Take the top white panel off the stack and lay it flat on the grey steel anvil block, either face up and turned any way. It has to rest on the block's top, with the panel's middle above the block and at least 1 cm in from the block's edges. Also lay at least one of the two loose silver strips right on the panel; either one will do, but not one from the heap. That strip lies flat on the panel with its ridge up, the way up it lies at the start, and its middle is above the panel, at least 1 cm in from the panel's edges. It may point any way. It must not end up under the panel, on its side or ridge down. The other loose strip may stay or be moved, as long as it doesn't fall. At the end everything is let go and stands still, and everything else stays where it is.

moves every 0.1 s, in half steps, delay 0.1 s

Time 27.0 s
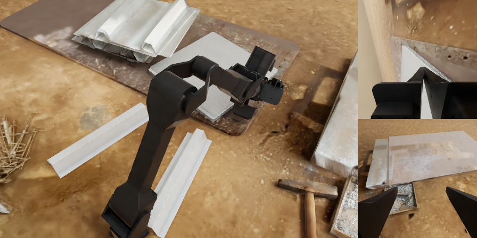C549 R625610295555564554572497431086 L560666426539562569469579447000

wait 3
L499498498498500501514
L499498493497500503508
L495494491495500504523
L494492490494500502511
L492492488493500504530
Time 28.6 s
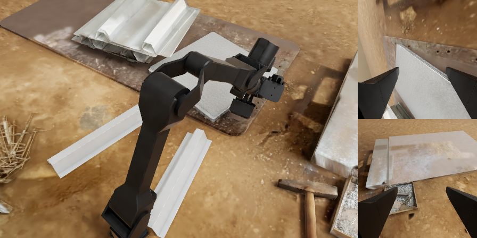C549 R625610295555564554572497431086 L556662420534572561464570438083

hold
hold
hold
hold
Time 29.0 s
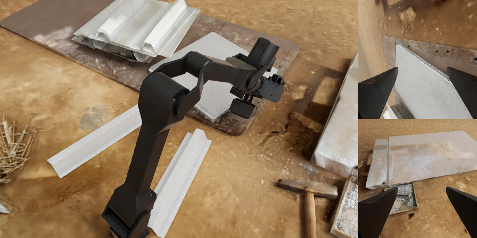C549 R625610295555564554572497431086 L556662420533572561463569438085

L499494498
L500488497
L500486497
L501484502
L504492505497500500500
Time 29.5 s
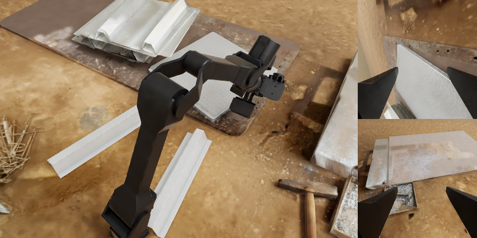C549 R625610295555564554572497431086 L556660420533572561463569438085

L504500507496500501500
L505506509
L504510507497500503500
L505510509
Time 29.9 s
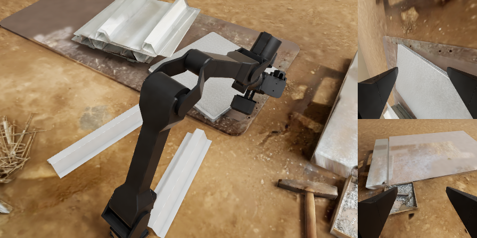C549 R625610295555564554572497431086 L557660421532574559463568436085

L505510509497500503500
L504516507503500497500
L502522506509500495500
L501532504513500494500
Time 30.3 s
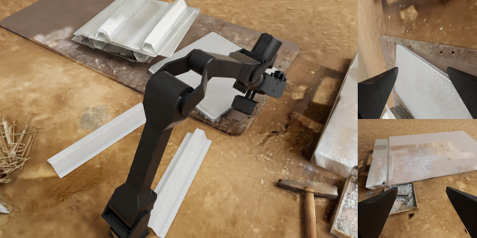C549 R625610295555564554572497431086 L558663423533573560463568437085

L503530503515500492500
L506522510513500491500
L510514518510502494500
L513504521507502496500
